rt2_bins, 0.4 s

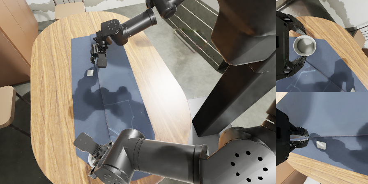R 533 -382 28, 32 -32 -89, 95 10 31, 9. L 526 217 23, 33 -27 -91, -62 -78 0, 87. Camera 390 397 749, -10 -57 -82, -99 17 1

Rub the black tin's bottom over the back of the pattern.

0 128 128 128 128 128 128 255 122 134 130 130 130 129 130
